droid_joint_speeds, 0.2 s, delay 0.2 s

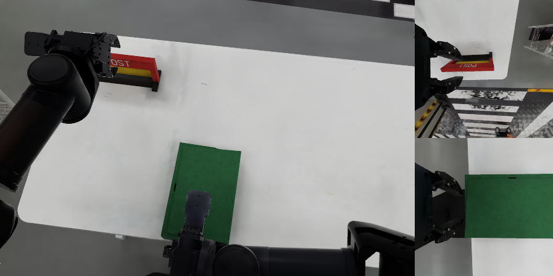R joints -39 -14 99 -99 -119 -8 -81, 191 68 28, 7 -1 -100, -4 -100 1, 70. L joints -42 34 -39 -68 138 -15 54, 643 334 152, 52 -1 -86, 86 -2 52, 49. Camera 141 28 926, 37 4 -93, 12 -99 0

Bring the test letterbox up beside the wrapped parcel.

[-0.07, 0.03, 0.12, 0.07, -0.07, -0.07, 0.09, 0.29, 0.00, 0.00, 0.00, 0.00, 0.00, 0.00, 0.00, 0.50]
